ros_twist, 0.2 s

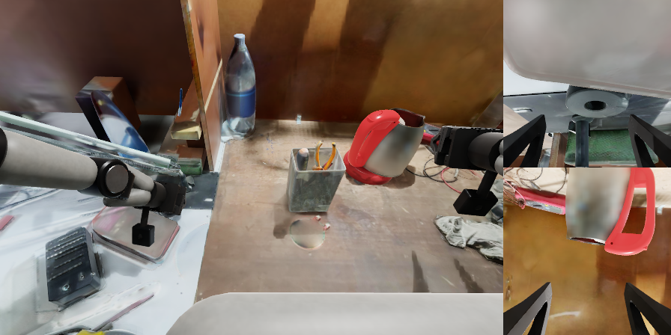R 430 -326 258, 82 -17 -54, 17 98 -6, 62. L 449 269 43, 46 -10 -88, 18 98 -2, 69. Base. Camera 66 61 567, 70 0 -72, 0 -100 0

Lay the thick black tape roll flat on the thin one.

right_twist: {linear: {x: 0.000, y: 0.000, z: 0.000}, angular: {x: 0.00, y: 0.00, z: 0.00}}
right_gripper: {position: 0.063}
left_twist: {linear: {x: -0.106, y: -0.007, z: 0.078}, angular: {x: -0.01, y: 0.02, z: 0.02}}
left_gripper: {position: 0.071}
cmd_vel: {linear: {x: 0.000, y: 0.000}, angular: {z: 0.00}}
